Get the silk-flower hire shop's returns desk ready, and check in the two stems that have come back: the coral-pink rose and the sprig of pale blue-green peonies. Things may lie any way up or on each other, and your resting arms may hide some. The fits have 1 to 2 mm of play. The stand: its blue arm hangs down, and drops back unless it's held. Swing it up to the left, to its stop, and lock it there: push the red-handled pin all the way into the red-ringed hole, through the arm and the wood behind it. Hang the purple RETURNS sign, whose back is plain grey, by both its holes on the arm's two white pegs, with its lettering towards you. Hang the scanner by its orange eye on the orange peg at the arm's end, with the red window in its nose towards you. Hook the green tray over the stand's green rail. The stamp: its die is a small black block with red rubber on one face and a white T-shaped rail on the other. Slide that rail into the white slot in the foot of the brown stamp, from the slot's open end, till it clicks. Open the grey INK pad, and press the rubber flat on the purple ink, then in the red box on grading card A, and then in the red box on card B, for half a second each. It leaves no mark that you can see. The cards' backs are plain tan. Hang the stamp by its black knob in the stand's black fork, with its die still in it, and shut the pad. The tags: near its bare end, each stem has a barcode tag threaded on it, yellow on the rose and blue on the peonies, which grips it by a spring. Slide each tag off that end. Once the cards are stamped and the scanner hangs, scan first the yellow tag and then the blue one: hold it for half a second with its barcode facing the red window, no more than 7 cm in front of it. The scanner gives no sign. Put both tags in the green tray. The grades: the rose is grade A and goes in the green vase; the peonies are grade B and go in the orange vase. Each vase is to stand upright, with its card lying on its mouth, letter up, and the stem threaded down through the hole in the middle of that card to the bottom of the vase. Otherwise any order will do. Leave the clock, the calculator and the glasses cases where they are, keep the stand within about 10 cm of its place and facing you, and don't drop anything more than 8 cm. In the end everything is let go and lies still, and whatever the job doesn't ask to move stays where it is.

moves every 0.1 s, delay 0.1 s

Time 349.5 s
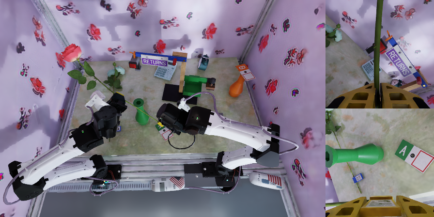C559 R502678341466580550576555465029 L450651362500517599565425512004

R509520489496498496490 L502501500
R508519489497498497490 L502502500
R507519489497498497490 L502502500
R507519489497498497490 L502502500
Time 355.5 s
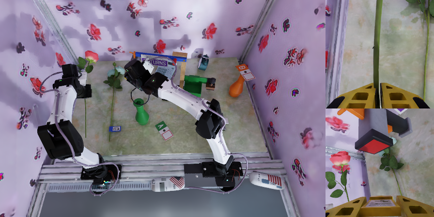C559 R459666399458554573566573484030 L393694391484588544599513509004

R493506519 L487519511496509494497
R494505518 L485521510496509493497
R494505518 L478527510494509492497
R494505516 L484522508495507493497
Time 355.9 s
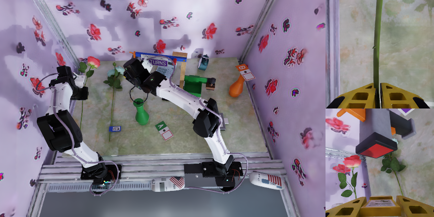C559 R458666401458554573566574484030 L386703392492592538600508502004

R496506514 L486524506496507492497
R496505513 L487525506497507492497
R496505512 L486526507498507492497
R496505512 L488529508498505493497
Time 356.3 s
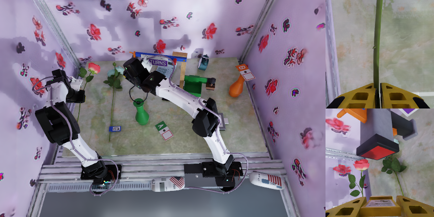C559 R458666402458553573566574484030 L381712391500595532600501496004

R496505512 L493525510500504494497
R497505511 L496521513502503496497
R498502507 L495518515504502497497
R498498503 L495516515505501498497
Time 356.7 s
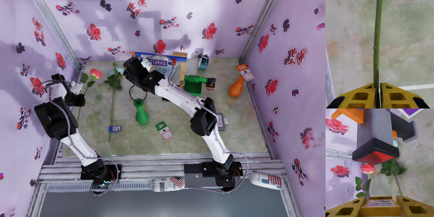C559 R458669405458554573567572485030 L380719391505596528600497493004

R498495501 L496517513504500498497
R499496500 L498517510503500498497
L499518508
L499515507
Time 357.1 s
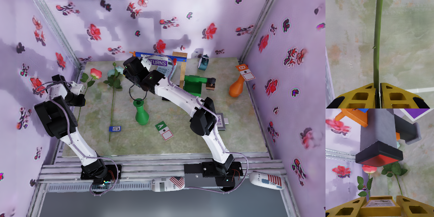C559 R457667405457553574566573486030 L378722393505595530600498493004

L499515508
L499516508
L499517507
L500515506
